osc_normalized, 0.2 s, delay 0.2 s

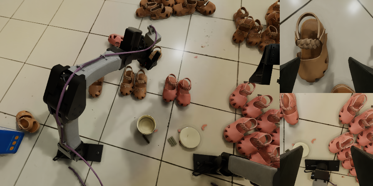R 274 -345 304, 47 3 -88, 2 -100 -2, 86. L 481 15 76, 50 -62 -60, -76 -65 3, 86. Camera 57 0 707, 34 8 -94, 9 -99 -5

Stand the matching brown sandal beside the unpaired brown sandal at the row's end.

[0.000, 0.000, 0.000, 0.000, 0.000, 0.000, -0.99, 0.008, 0.012, -0.010, -0.001, 0.006, 0.018, -1.00]
